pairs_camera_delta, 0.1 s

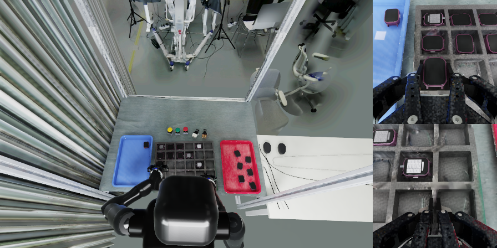R 132 351 1225, -2 -11 99, 100 -1 2, 7. L -184 279 1229, -1 -20 98, 100 -1 1, 41. Camera 1283, 1 -48 -88

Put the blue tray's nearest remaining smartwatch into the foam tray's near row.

R: grip=-7 | L: position x=+1 y=+4 z=+7 rotation rx=+0.0 ry=-0.5 rz=+0.1 grip=-41
